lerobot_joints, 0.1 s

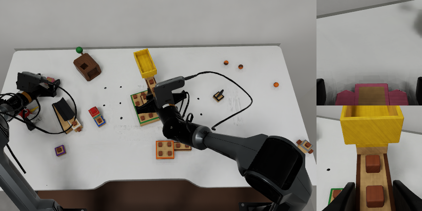R joints 52 111 -63 65 -31 -47, 397 15 157, 85 28 -44, 32 -95 0, 31. L joints 33 140 -83 75 -47 -40, 537 454 24, 84 -30 -45, -34 -94 0, 84. Camera -1 4 850, 44 0 -90, -2 -100 -1
{"right_j1.pos": 51.6, "right_j2.pos": 111.4, "right_j3.pos": -63.4, "right_j4.pos": 65.1, "right_j5.pos": -31.4, "right_j6.pos": -47.4, "right_grip.pos": 31, "left_j1.pos": 33.2, "left_j2.pos": 139.9, "left_j3.pos": -83.2, "left_j4.pos": 74.7, "left_j5.pos": -47.3, "left_j6.pos": -40.0, "left_grip.pos": 84}

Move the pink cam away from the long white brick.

{"right_j1.pos": 51.4, "right_j2.pos": 110.0, "right_j3.pos": -63.2, "right_j4.pos": 66.6, "right_j5.pos": -31.0, "right_j6.pos": -48.9, "right_grip.pos": 0, "left_j1.pos": 33.2, "left_j2.pos": 139.9, "left_j3.pos": -83.2, "left_j4.pos": 74.7, "left_j5.pos": -47.3, "left_j6.pos": -40.0, "left_grip.pos": 84}
